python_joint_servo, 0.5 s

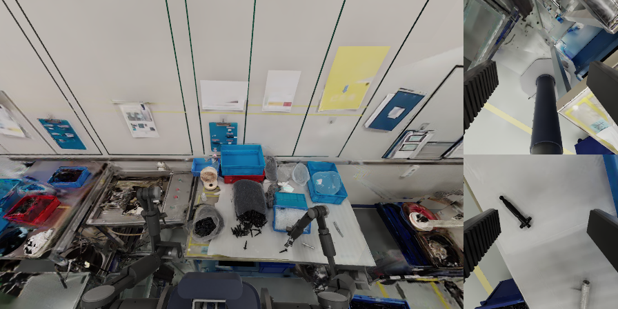R joints -66 53 86 -102 57 121 -45, 419 -403 66, -7 20 -98, 90 -42 -15, 74. L joints -129 -106 88 -104 22 145 -31, 448 411 161, -6 -2 -100, 64 -77 -3, 74. Camera -49 -49 1315, 70 1 -71, 2 -100 1
right.servo_j([-1.159, 0.917, 1.498, -1.783, 0.989, 2.109, -0.779])
right.gripper.move(0.074)
left.servo_j([-2.244, -1.849, 1.535, -1.817, 0.383, 2.527, -0.540])
left.gripper.move(0.074)

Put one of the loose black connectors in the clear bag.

right.servo_j([-1.230, 0.822, 1.477, -1.779, 1.170, 2.003, -1.226])
